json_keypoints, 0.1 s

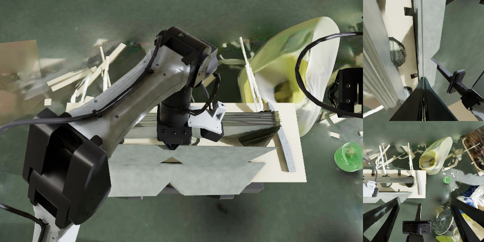R 282 -293 310, 48 -1 -88, 2 -100 2, 98. L 271 15 106, -31 6 -95, -95 -1 31, 1. Camera 53 2 712, 41 -1 -91, -1 -100 1
{"right": {"points": [224.0, -291.6, 415.1, 280.6, -233.6, 308.7, 282.9, -351.8, 311.2]}, "left": {"points": [307.7, 8.1, 220.4, 260.8, 14.9, 109.7, 281.1, 15.1, 103.1]}}

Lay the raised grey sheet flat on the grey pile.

{"right": {"points": [224.0, -291.6, 415.2, 280.8, -233.6, 308.9, 283.0, -351.8, 311.4]}, "left": {"points": [299.8, 19.1, 212.6, 239.8, 20.6, 108.2, 257.9, 20.7, 99.7]}}
